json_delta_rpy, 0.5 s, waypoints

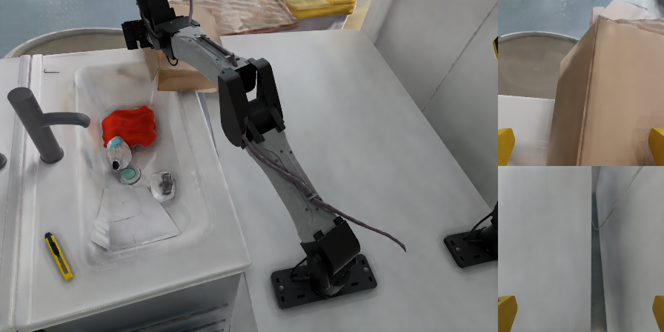R 274 -241 302, 46 1 -89, 1 -100 0, 94. L 669 451 127, 86 11 -49, 14 -99 3, 94. Camera -169 448 670, 56 -21 -80, -23 -97 9

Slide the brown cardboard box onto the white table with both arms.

{"right": {"position": {"x": 0.1, "y": 0.0, "z": 0.1}}, "left": {"position": {"x": -0.7, "y": -9.7, "z": -29.0}, "rotation": {"roll": 0.0, "pitch": 1.6, "yaw": 0.1}}}
